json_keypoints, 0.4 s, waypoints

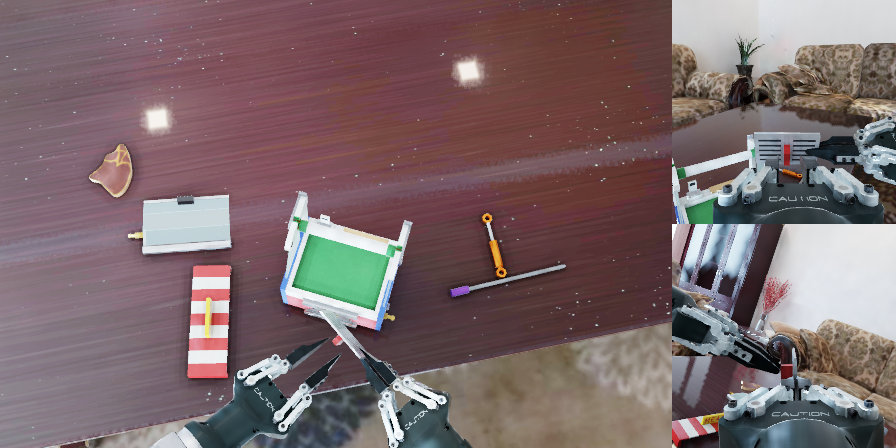R 358 -28 227, 87 49 0, 46 -82 34, 4. L 369 13 228, 48 -86 -18, -87 -49 0, 24. Camera 183 38 1148, 35 -7 -93, -19 -98 0
{"right": {"points": [253.8, -87.2, 226.9, 352.8, -18.6, 222.9, 363.9, -38.2, 231.1]}, "left": {"points": [311.3, 115.3, 250.2, 350.3, 1.8, 228.4, 388.3, 23.3, 228.3]}}

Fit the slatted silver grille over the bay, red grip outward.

{"right": {"points": [253.7, -87.2, 227.1, 353.7, -20.2, 223.7, 362.9, -36.6, 230.5]}, "left": {"points": [320.5, 102.7, 246.9, 359.3, -10.9, 225.2, 397.9, 10.9, 225.2]}}
